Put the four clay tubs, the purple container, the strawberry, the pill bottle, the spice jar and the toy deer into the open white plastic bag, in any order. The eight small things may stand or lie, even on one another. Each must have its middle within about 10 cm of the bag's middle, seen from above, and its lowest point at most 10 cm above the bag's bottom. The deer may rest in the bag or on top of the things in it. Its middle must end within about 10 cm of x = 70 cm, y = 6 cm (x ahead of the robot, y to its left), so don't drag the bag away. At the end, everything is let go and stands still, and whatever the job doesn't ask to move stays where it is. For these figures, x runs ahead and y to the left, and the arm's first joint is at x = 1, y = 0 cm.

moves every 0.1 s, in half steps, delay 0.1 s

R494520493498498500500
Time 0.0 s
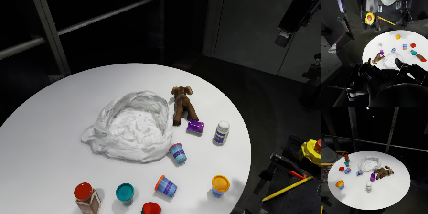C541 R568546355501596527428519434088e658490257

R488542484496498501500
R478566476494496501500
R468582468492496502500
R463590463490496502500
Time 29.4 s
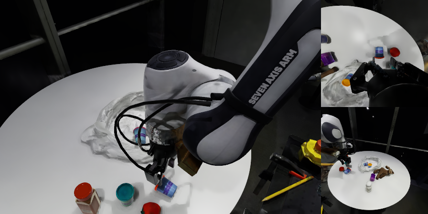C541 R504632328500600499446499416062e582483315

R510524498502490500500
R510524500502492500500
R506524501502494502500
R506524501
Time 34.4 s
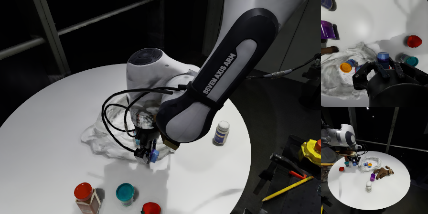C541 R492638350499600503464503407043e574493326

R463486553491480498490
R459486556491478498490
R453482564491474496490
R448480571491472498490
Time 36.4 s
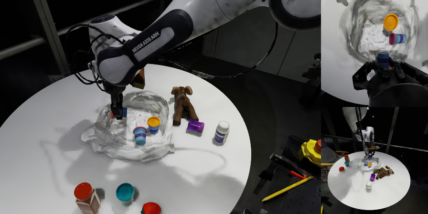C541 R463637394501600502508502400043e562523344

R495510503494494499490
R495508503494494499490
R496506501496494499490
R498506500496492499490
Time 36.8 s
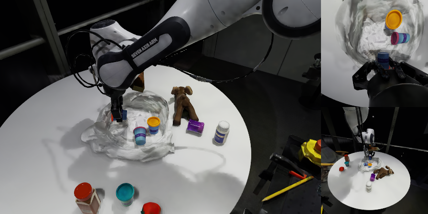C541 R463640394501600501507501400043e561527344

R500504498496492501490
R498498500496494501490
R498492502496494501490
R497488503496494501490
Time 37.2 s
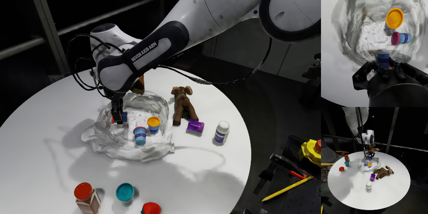C541 R463642394501600501508501400043e561528344

R497488503496494501490
R498488502496494501490
R498490500496494501490
R498490500496494501490
R498490500496494501490
R498488500496494501490
R498488500496494501490
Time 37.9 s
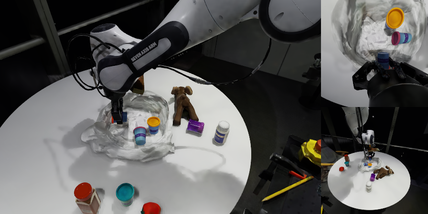C541 R463642394501600501508501400043e561528345

R500490500496494501490
R500492500496496501490
R502492498
R502492498
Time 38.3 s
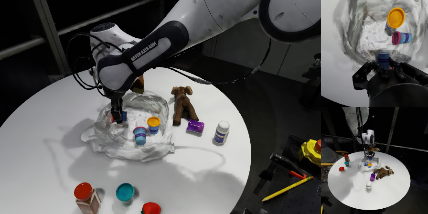C541 R462642394501600501509501400043e561528345

R502492498
R502492498
R502492498
R502492498
R502492500
R504494499
R504496499
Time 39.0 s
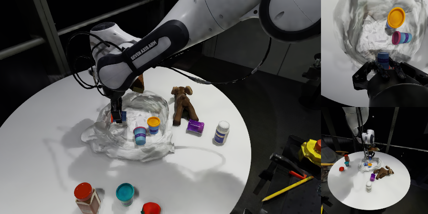C541 R462641395500600501510501401043e561528345

R503498497
R503498497
R503498497
R503498497
R502498498
hold
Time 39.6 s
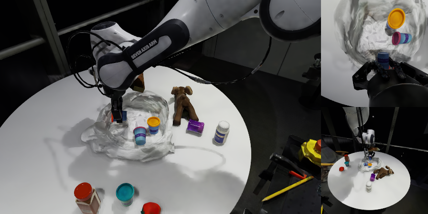C541 R463641395500600500510500401043e561528345

hold
hold
hold
hold
hold
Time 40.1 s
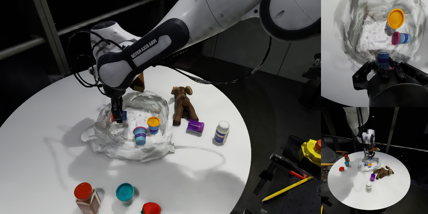C541 R463641394500600500510500401043e561528345

hold
R498516500
R497534503
R497550503
R495562503
R493558506
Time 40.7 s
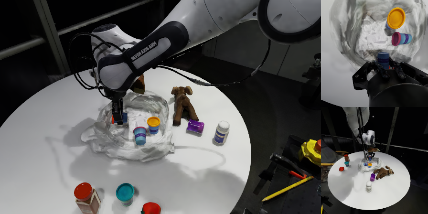C541 R463645394501600498510498401043e561530345

R490548508
R486532511505498503514
R484520512505498503513
R484510512507498505513
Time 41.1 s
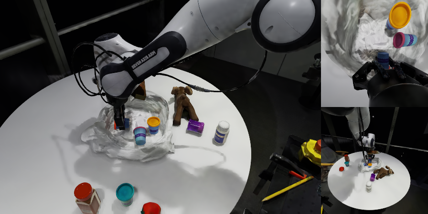C541 R464650393502600497510497401049e560534346

R486506509507498503507
R487482507505498503500
R487458507505498503500
R500426480505504503500
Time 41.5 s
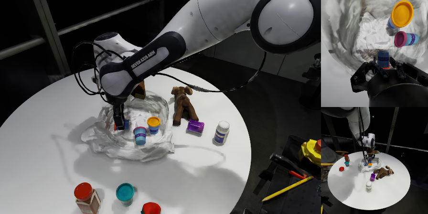C541 R463648395501600498511498401056e560532346

R516400451504510501500
R534410423503516497506
R551428407503520497506
R562452400503524495505
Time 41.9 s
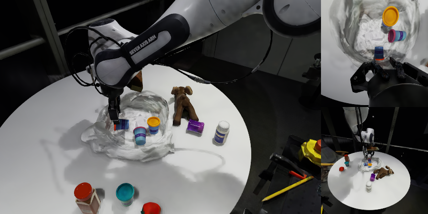C541 R462635388500600498507498400063e562523343

R554474422503520497500
R554486422506520499505
R554490420506522501505
R554490410506526501500
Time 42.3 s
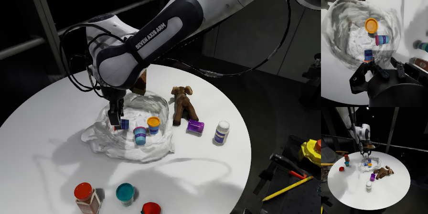C541 R467632376501600497500497400068e566512339

R547490426504522501500
R548486424505522503505
R548486422505522503505
R552488414507524503505
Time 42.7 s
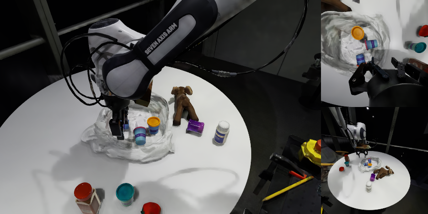C541 R472631365501600497492497400073e568504335

R545490428507522503500
R546490424507522503500
R546488422505524503500
R551488415505526503500
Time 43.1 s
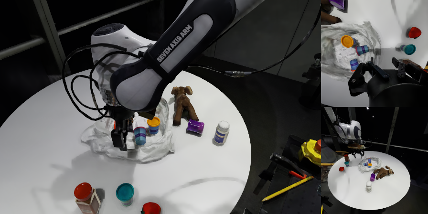C541 R476630354502600497484498401073e571498330

R542490433505520503500
R544488431505520503500
R545488426505522503500
R544488422505524503500
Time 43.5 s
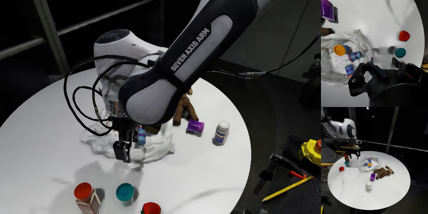C541 R481629343502600497476498403073e573493325

R546488414505526503500
R547488409505526505500
R544488422505524505500
R546490420505524505500
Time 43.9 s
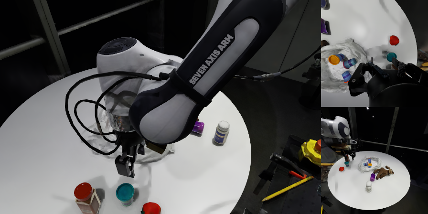C541 R486629330502600498467499406073e575489319

R548492420505524505500
R537494438503520505500
R537500436503520505500
R535504439503520505500
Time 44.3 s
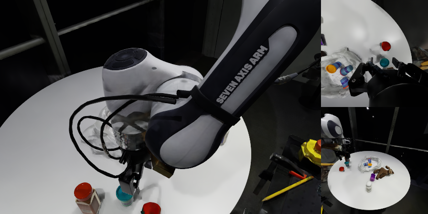C541 R490629321502600498461499408073e577486315

R530504452503518505500
R527514457503516505500
R523520464503514505500
R519522473503512505500
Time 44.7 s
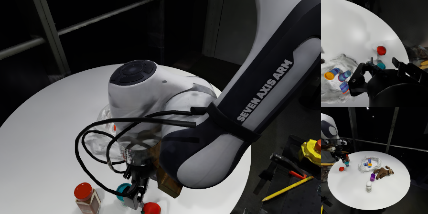C541 R493631313502600498455499411073e578485312

R513526485503510505500
R509530494505508505500
R504532501505506505500
R502532502505506503500
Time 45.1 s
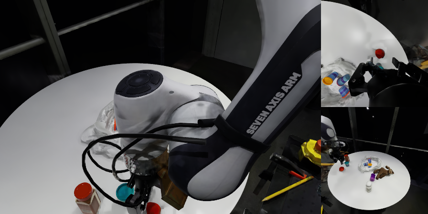C541 R495633311502600498453499412073e577485312

R500532502503506503500
R498530502503504505500
R497530503505504505500
R496526501505504505500
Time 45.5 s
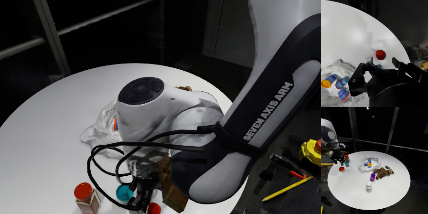C541 R496636311502600498453499412073e575487312

R496520499505504505500
R494514499503504505500
R494510501503504505500
R494508501503504503500
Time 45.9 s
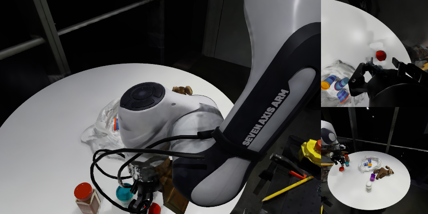C541 R496638311502600498453499412073e574488313

R494508501503504503500
R494508501503504503500
R494508501503504503500
R494508501503504503500
R494508501503504503500
R494508501503504503500
R496508501
R498504500
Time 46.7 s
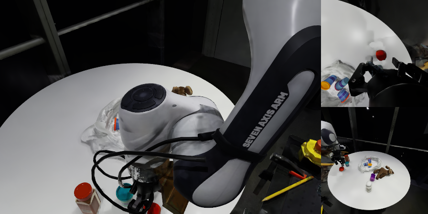C541 R495639311501600498452499412073e574488313

hold
hold
hold
R498516500
R496532499
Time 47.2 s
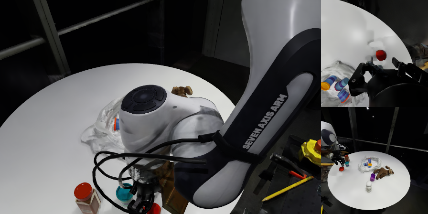C541 R495639311501600499451499413073e572489313

R495550497
R493564497
R494564499
R494558499
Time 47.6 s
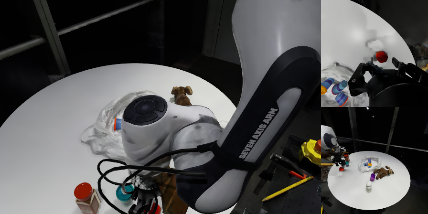C541 R495646311500600499452500413073e569492313

R494544499
R494532499
R494518499502500502460
R494508501502500502460
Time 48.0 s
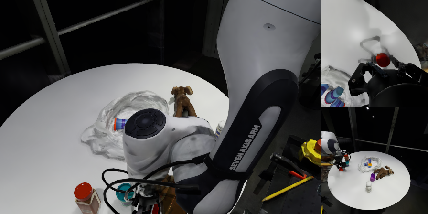C541 R495652311501600499452499413071e565496314

R496502501502500502460
R496498501500500500460
R498498500500500500460
R500500500500500500460
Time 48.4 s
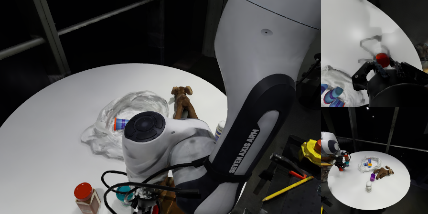C541 R494653311500600500452500412046e564497313

R500500500500500500460
R500500500500500500460
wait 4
R500482500
R500462502
R498424511500502500490
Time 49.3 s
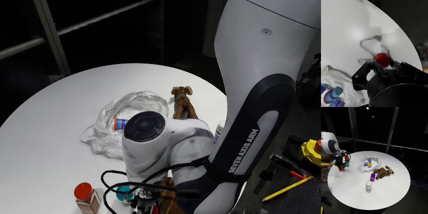C541 R494652311500600500452500412046e565495313

R500388518500504498490
R498370548499510496490
R498366574499514496490
R498394591497514497490
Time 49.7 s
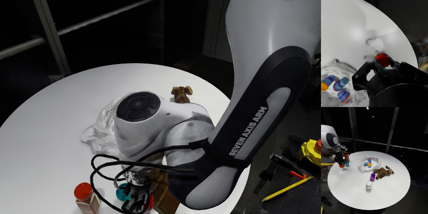C541 R490638316498600501447500415046e571491313

R499424595497514495490
R497452589495512495490
R500474555493508495490
R496484554493508495490
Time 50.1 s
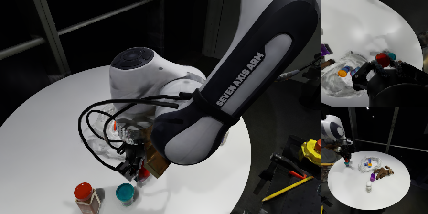C541 R487628331498600503439501421046e576487315

R491490559493510495490
R484494575493512495490
R489498560493508495490
R486502565493508495490
